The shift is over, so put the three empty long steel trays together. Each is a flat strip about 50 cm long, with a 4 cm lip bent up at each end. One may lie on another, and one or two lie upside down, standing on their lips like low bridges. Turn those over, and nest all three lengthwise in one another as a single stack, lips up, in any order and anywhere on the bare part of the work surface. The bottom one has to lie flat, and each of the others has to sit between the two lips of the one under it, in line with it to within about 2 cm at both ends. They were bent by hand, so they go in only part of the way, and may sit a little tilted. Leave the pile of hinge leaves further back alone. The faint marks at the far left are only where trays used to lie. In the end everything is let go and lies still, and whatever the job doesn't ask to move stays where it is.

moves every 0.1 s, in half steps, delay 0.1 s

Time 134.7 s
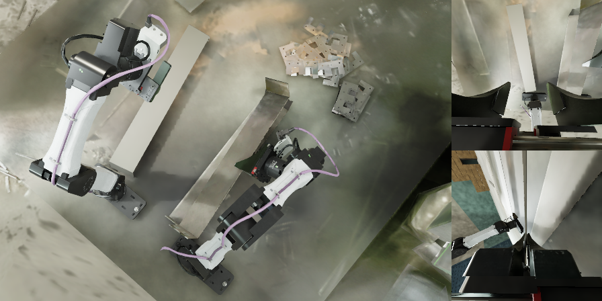C578 R505811306428551547545586475002 L447756350530587540578501438087

R479424523514516533499
R485434523513514527499
R490442522513512520499
R494452521513512514499
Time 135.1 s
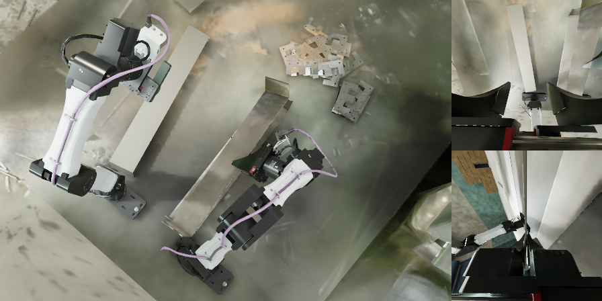C578 R503807306425545549537589474002 L447756350530587540578501438087

R498462520514510510499
R501472517513506506499
R501484513509504505499
R502496507
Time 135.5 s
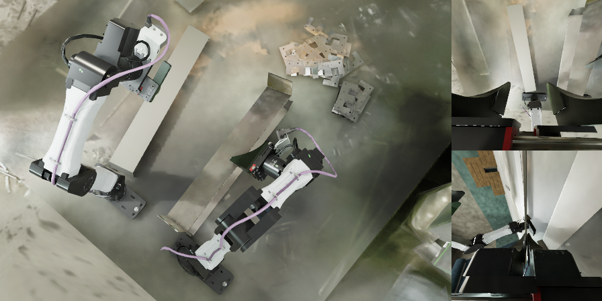C578 R502801308425538554530592476002 L447756350530587540578501438087

R501502502
R502506501
R502506501
R502506501
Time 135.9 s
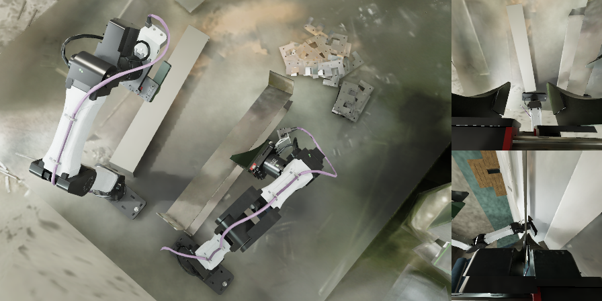C578 R502800309425537555529593477002 L447756350530587540578501438087

R502512501
R502518499
R502536499
R505554497502498501499
R505574495
R504592493501498504499
R500582492
R498576493
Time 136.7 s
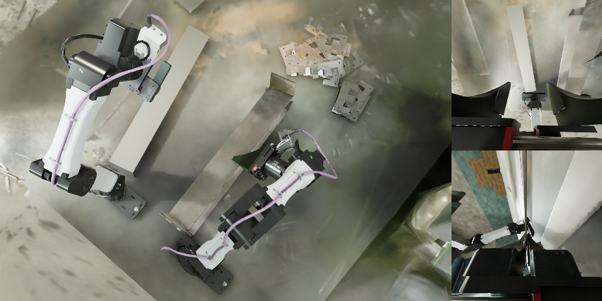C578 R504806309425535556528594479002 L447756350530587540578501438087

R497568495
R497560495
R496562493
R494560492
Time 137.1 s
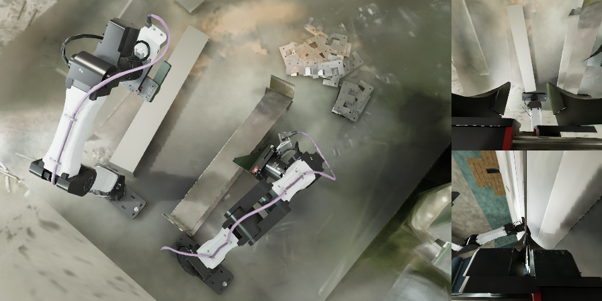C578 R504812309425535556529594480002 L447756350530587540578501438087

R492560492496500505499
R490552491496500505499
R490550491496498505499
R492548492496498505499
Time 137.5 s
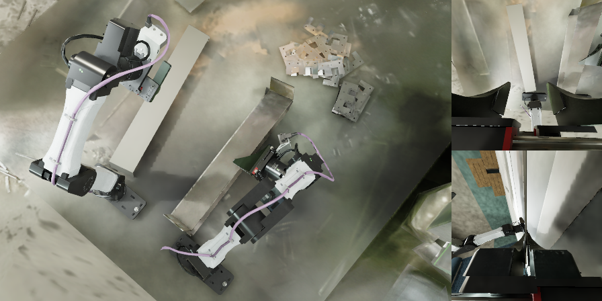C578 R505815309425535556529594481002 L447756350530587540578501438087

R492550492496498505499
R492546492496500505499
R492542492
R490542491
